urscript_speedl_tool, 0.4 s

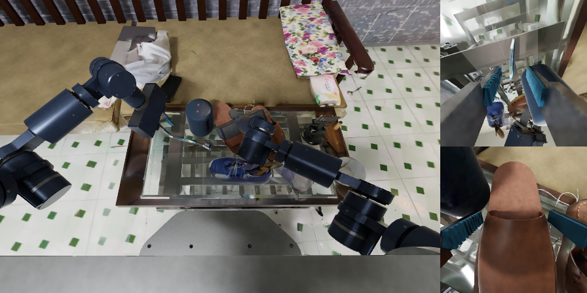R 41 699 470, -23 79 57, 89 -6 45, 92. L -192 662 423, 32 95 5, 22 -13 97, 35. Base. Head 0 63. Camera 751, 0 89 46, 100 0 0

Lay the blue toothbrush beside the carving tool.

speedl(in_tool([0.081, 0.026, -0.135, 0.00, 0.03, -0.01]), a=5) # right
rq_move(0) # right
speedl(in_tool([-0.007, -0.006, 0.118, 0.01, 0.00, 0.02]), a=5) # left
rq_move(160) # left
set_base([0.000, 0.000, 0.004])
set_head([0.00, 0.00])
